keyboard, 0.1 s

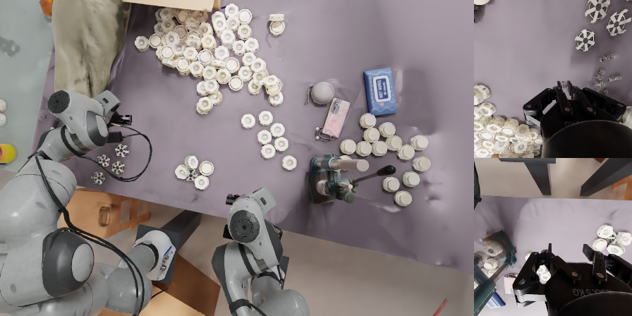R -12 840 -145, 0 100 1, -98 0 19, 76. L -531 925 159, -1 100 0, -100 -1 -3, 20. Camera 1025, -6 100 1, 100 6 0

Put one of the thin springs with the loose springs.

R> a25 f8 w5 q4 z6 L> a24 f4 w11 q2 x20
